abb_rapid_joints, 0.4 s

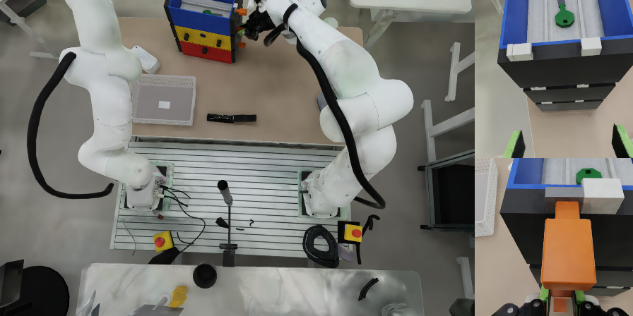R joints 59 9 -34 -114 66 133 -95, 565 -14 209, 14 75 -64, 98 -18 0, 20. L joints -18 40 50 -59 -68 68 117, 675 337 279, -11 -66 -74, -99 17 0, 82. Camera -173 -29 1164, 22 1 -98, 4 -100 0
T_ROB_R: MoveAbsJ [58.7,8.9,-34.2,-113.7,66.2,133.2,-94.8], vmax, fine, tool0;
T_ROB_R: g_MoveTo 20.1;
T_ROB_L: MoveAbsJ [-18.0,39.9,50.4,-59.4,-67.7,67.8,117.0], vmax, fine, tool0;
T_ROB_L: g_MoveTo 81.8;

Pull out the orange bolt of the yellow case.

T_ROB_R: MoveAbsJ [58.3,7.7,-34.5,-115.0,65.6,133.1,-95.3], vmax, fine, tool0;
T_ROB_R: g_MoveTo 0.4;
